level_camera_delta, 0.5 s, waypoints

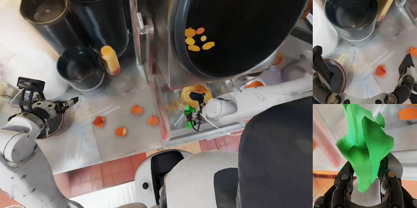R 230 812 157, -26 96 3, 96 26 -7, 41. L -335 599 208, 15 58 80, 99 -3 -16, 121. Camera 870, 6 96 28, 100 -6 0

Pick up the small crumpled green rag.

R479488498502496493495
